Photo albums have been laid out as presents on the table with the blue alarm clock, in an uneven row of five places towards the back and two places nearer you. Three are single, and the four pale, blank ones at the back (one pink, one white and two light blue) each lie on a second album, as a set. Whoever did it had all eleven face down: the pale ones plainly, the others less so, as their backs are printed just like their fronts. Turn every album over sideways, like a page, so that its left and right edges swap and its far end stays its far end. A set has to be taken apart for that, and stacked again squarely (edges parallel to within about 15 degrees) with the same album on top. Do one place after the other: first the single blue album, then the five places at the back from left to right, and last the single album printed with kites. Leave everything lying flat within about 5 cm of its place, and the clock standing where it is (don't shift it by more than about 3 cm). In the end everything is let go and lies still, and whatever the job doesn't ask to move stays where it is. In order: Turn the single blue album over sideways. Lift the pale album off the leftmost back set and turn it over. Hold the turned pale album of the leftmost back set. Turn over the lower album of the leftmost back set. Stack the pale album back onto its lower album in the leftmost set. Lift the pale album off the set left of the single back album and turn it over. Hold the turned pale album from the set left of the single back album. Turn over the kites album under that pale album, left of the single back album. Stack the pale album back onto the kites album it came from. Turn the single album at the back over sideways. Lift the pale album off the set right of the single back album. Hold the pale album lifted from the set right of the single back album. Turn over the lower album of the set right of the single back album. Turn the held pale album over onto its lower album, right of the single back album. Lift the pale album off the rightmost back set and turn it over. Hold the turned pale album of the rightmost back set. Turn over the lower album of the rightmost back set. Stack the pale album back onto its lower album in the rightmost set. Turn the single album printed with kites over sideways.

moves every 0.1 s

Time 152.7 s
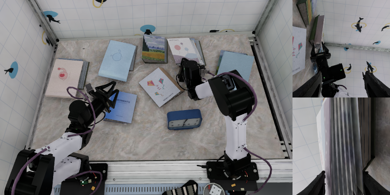C561 R533723425489539591484590459043 L459688372560502580491401509052

R501482508511501501485
R501476508514501501487
R501472508514500501468
R500467509514500501469
R499458510514500502460
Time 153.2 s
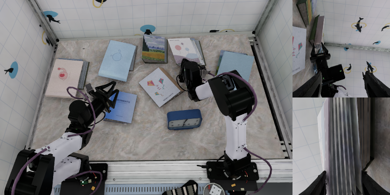C561 R534723424490538592485591461041 L459688372560502580491401509052

R498449510515500502460
R499449510514500502460
R499454510514500503490
R499461510513500503490
R498466510512500502490
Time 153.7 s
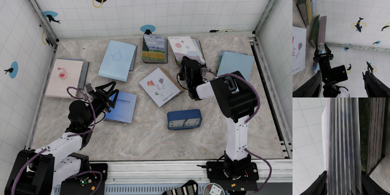C561 R534718425491536593485592463040 L459688372560502580491401509052

R498467510512500502490
R498467510512500502490
R498467510511500503490
R497468509511499503490
R497469509511499504490
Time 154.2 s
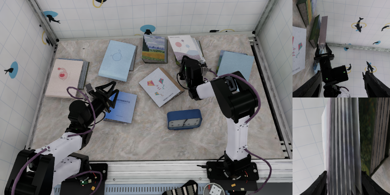C561 R534716425491534594486593465040 L459688372560502580491401509052

R497473509510499504490
R497480507507500503490
R498488504504500502490
R499495501
R500501500
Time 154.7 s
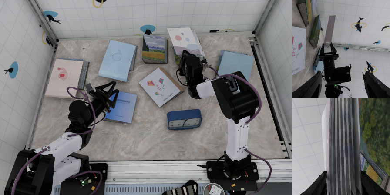C561 R533710427490526596484595473040 L459688372560502580491401509052

R500503500
R500503500
R500503500
R500503500
R500503500
R500503500
R500503500
R500503500
R500503499
R500503499
R500503499
R506510497495503499490
R512516494492506497490
R518520491488511497490
R523520488487514498490
R517519490490512500490
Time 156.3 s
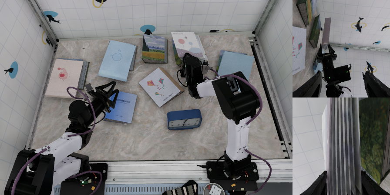C561 R537714426498534594484593467040 L459688372560502580491401509052

R511519494493508502490
R505527493491504501490
R502537492488501500490
R499544490484499499490
R497549489482497499490
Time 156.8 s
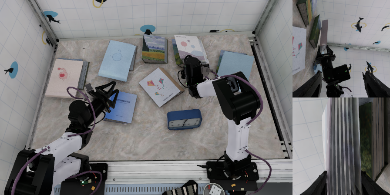C561 R538717425501539592481590462040 L459688372560502580491401509052

R496549490482497499508
R496549491483497500500
R498543492486498500514
R499543491486498500500
R502546490485498499513
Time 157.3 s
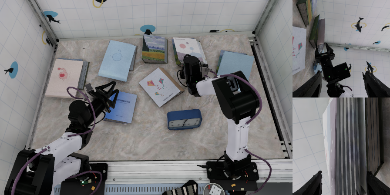C561 R537718426499542591480589458053 L459688372560502580491401509052

R503547491485498498505
R509546488486501497522
R514545485486504495520
R514544474486504495517
R514545464485504495507
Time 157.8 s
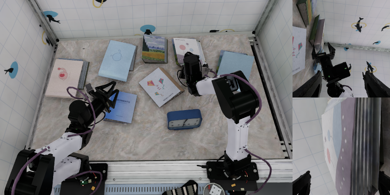C561 R538720425500544590481588457081 L459688372560502580491401509052

R512532459487503496500
R509510460490503497500
R504493470495502499500
R502493476495501499500
R504517478490501497500
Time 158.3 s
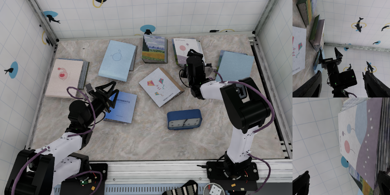C561 R539706420500536593477591465083 L459688372560502580491401509052

R506538478486502495500
R506549479484501494500
R506550479483501494500
R505549479483501495500
R505549479484501495500
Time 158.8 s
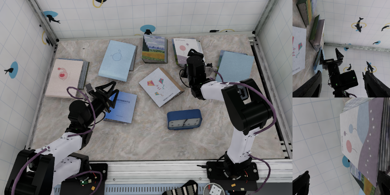C561 R539708419501538593477590463083 L459688372560502580491401509052

R505544482485501495500
R504533488489501496500
R503522493492501497500
R502516496495500498500
R501513497496500498500
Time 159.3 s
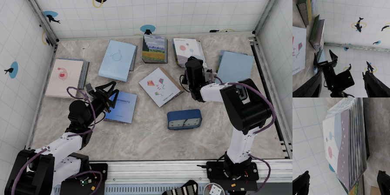C561 R540716415503547588480587454083 L459688372560502580491401509052

R500507499
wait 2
R500497501
R500497501
R500497501
R500497501
R500497501
R500498501
R500498501
R500498501
R510501490495501496500
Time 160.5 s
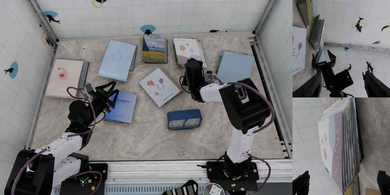C561 R540718414504549587481586452083 L459688372560501580491401509052

R521504480489502492500
R538493469491505489491
R550477463497506488491
R560461462511509488488
R562454465521510489493
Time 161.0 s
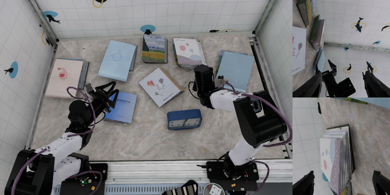C561 R554714401514551585487586451069 L459688372560501580491401509052

R559463462523511488490
R556467462524511489493
R552472462523511490489
R549475463523511492492
R537489478517508493491
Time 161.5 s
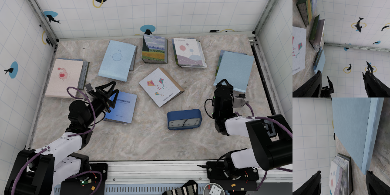C561 R576714383531533589493594467053 L459688372560501580491401509052

R526502492511504495494
R516512502504502495500
R511518503498501496500
R504505504
R502495504503498499500
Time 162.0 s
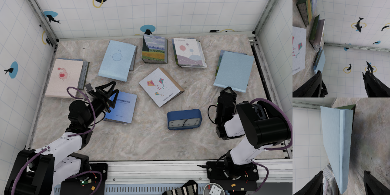C561 R582723381537535586496593464049 L459688372560501580491401509052

R501490505505498499500
R501491504504498499500
R500493504503498500500
R500493503503498500500
R499494503503498500500
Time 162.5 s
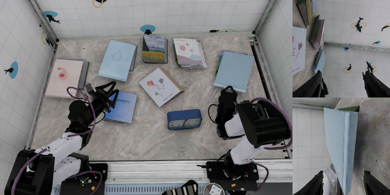C561 R582721381538533587497594466049 L459688372560501580491401509052

R498495502502498500500
R498498501
hold
hold
hold
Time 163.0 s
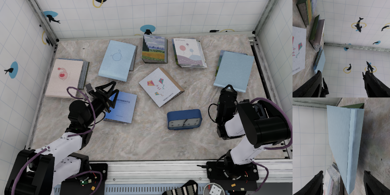C561 R582720382536531588497595468049 L459688372560501580491401509052

hold
R503500501501502500500
R506499503502504499500
R509503507502506499500
R511506510501508499500
R508505517501505500500
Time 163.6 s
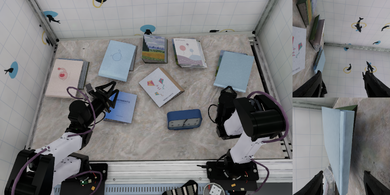C561 R583724382537533587497594466049 L459688372560501580491401509052

R504501523503501501500
R505500524503500501500
R504502523
R504501524
R504501524
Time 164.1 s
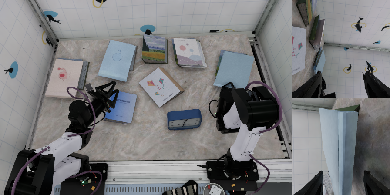C561 R586726389539533586496594466049 L459688372560501580491401509052

R505501522
R505501520501500500500
R503500514
R500499509
R500501504499500499484
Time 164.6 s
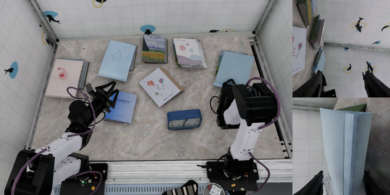C561 R587726394539532586496594467045 L459688372560501580491401509052

R500502502499501499484
R500502500497500499477
R500502498495500499485
R500495499496500498488
R500492498496500498491
